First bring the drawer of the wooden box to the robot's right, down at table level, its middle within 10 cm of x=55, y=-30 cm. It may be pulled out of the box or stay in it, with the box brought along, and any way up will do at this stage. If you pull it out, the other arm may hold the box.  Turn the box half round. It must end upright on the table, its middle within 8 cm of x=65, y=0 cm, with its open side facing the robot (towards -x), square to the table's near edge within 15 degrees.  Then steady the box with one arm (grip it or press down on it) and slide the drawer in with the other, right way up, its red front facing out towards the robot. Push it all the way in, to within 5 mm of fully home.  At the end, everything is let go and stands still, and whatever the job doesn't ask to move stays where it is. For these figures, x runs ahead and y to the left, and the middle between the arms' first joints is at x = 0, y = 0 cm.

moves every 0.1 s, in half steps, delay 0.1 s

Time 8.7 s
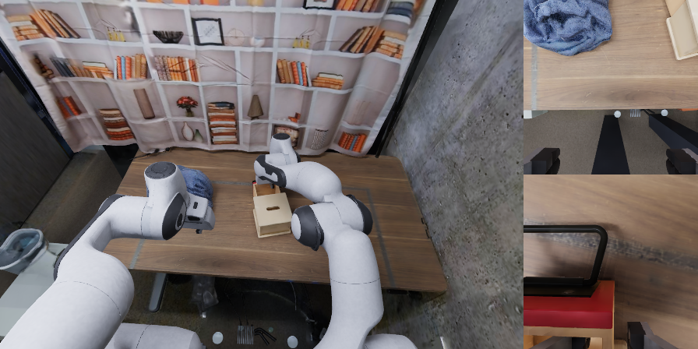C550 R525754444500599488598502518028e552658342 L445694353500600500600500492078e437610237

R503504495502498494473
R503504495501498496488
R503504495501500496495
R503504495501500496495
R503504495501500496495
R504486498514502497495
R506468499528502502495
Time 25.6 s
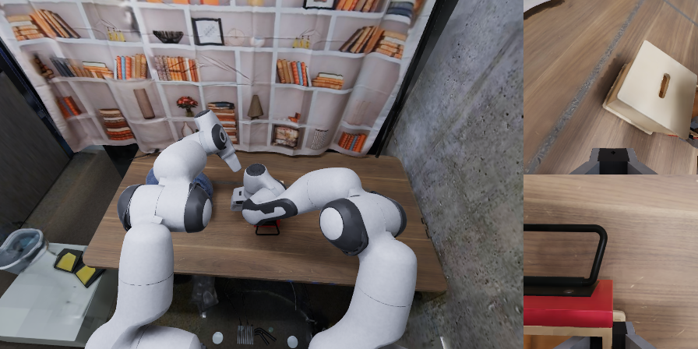C550 R499751404499600500400499498005e563634329 L478725446540591487540470413000e447640339

R498500496
R498500496
R498500496
R498500496
R498500496
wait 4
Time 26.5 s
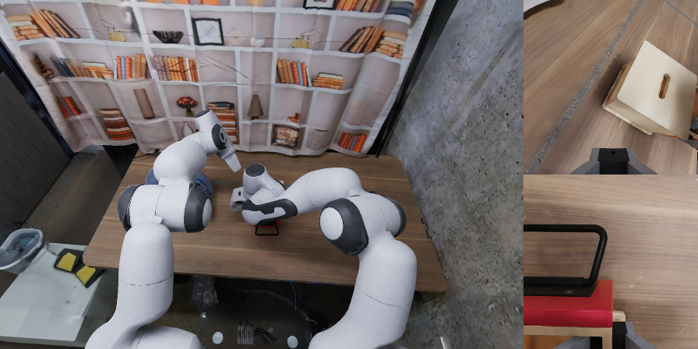C550 R499751404500600500400500499005e563634329 L478725446540591487540470413000e447640339

hold
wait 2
R503498499500500500519
R503498499500500500519
R503498499500500500517
R504500501
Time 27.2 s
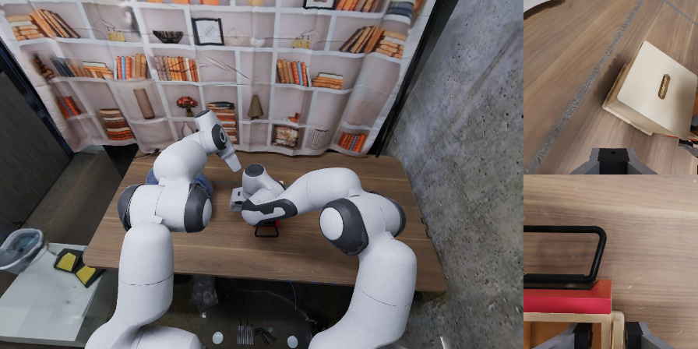C550 R498751404499600500400499499025e562634329 L478725446540591487540470413000e447640339

R506500502
R508502503
R508500503
R508500503
R507476500
R507450497
R514436486517502500500
R525426471533504498500
